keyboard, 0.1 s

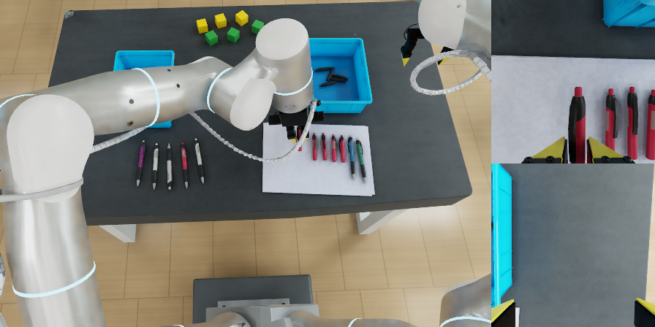R 468 782 616, 0 100 0, 100 0 4, 85. L 158 904 451, 23 97 -1, 97 -23 -4, 11. Camera 967, 1 92 38, 100 -1 0

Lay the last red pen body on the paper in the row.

L> d4 f8 q1 x11
